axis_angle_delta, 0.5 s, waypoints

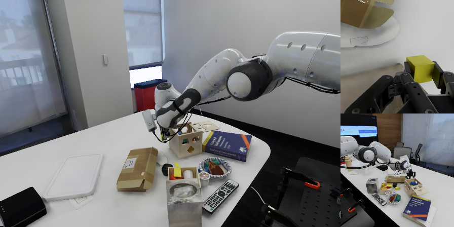R 821 -193 89, 28 -26 -92, 80 -47 37, 35. Camera 158 544 616, 59 -72 -37, -78 -63 -3

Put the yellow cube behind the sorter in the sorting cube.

position: -2.7 -0.4 11.7; rotation: 0.25 0.97 0.03 2.9; gripper: 0.0
